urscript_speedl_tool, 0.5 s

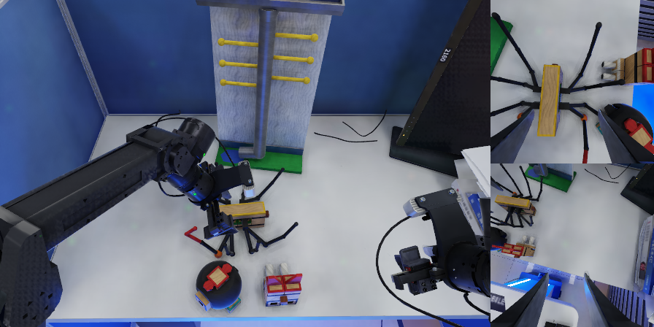R 271 488 229, -16 82 55, 96 1 27, 49. L -26 598 376, 51 86 4, 17 -6 -98, 87. Camera 703, 1 76 65, 100 -1 0

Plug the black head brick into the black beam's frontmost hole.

speedl(in_tool([0.000, 0.000, 0.000, 0.00, 0.00, 0.00]), a=5) # right
rq_move(111) # right
speedl(in_tool([0.066, 0.132, -0.024, -0.02, -0.27, -0.65]), a=5) # left
rq_move(0) # left
